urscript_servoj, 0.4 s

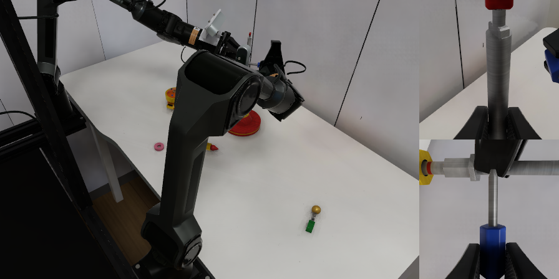R joints 9 104 -60 -68 -45 -42, 442 -87 246, 59 77 -24, 20 15 97, 13. L joints -26 111 -68 56 -33 -43, 444 -9 239, 58 -77 -26, -79 -61 1, 10. Camera -134 -582 702, 45 57 -69, 78 -62 0
servoj([0.1527, 1.8236, -1.0415, -1.1782, -0.7910, -0.7334]) # right
rq_move(221) # right
servoj([-0.4559, 1.9446, -1.1880, 0.9755, -0.5819, -0.7499]) # left
rq_move(230) # left

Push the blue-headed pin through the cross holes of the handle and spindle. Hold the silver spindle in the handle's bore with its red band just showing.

rq_move(255) # right
servoj([-0.4546, 1.9512, -1.1833, 0.9641, -0.5919, -0.7351]) # left
rq_move(255) # left
